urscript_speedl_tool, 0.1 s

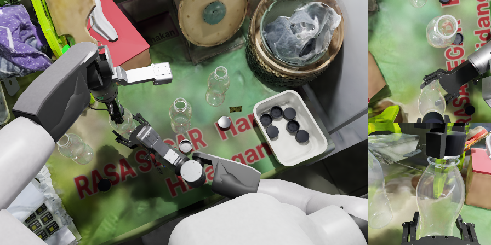R -175 1018 292, -78 21 59, 60 0 80, 61. L -173 891 296, 0 100 0, 26 0 -96, 41. Camera 1104, 0 96 28, 100 0 0

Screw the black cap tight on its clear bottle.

speedl(in_tool([0.010, -0.010, 0.000, 0.02, 0.02, 0.01]), a=5) # right
rq_move(183) # right
speedl(in_tool([0.004, 0.001, 0.004, 0.01, 0.02, 1.09]), a=5) # left
rq_move(128) # left
